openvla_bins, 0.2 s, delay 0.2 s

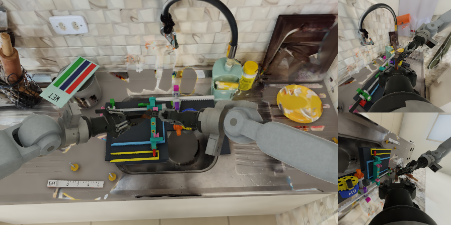R -57 7 818, -84 -9 54, -51 -19 -84, 31. L -85 16 823, 80 -14 58, 47 75 -47, 13. Camera 952, 0 -48 -88

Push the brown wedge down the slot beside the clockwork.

128 128 128 128 129 128 0 128 128 128 128 128 128 0
